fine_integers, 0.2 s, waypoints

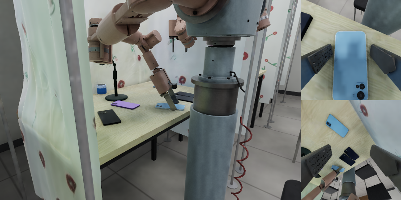R 419 -393 261, -4 3 -100, -66 -76 0, 82. L 218 -57 17, -46 -22 -86, -43 90 0, 82. Camera -259 668 315, 63 -72 -30, -75 -66 0
41902,-39297,26147,-29280,10932,742,8157,21836,-5740,1736,5763,-25567,1599,8177

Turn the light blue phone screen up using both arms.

41889,-39315,26172,-29273,10955,733,8157,21830,-5744,1534,5707,-25593,1642,8177
